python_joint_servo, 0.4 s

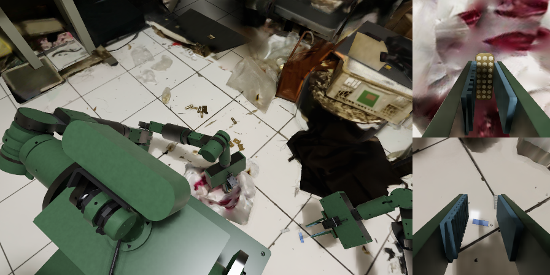R joints 150 -42 -143 -86 104 110 -99, 336 -356 139, -43 37 -82, 66 76 0, 28. L joints -124 -95 165 -100 -41 98 26, 324 -27 75, -11 -23 -97, -92 40 1, 16. Camera 8 -137 974, 43 30 -85, 57 -82 0
right.servo_j([2.617, -0.732, -2.498, -1.508, 1.823, 1.928, -1.733])
right.gripper.move(0.028)
left.servo_j([-2.161, -1.666, 2.875, -1.743, -0.721, 1.708, 0.449])
left.gripper.move(0.016)

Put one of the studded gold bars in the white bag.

left.servo_j([-2.094, -1.653, 2.877, -1.704, -0.665, 1.671, 0.493])
left.gripper.move(0.013)
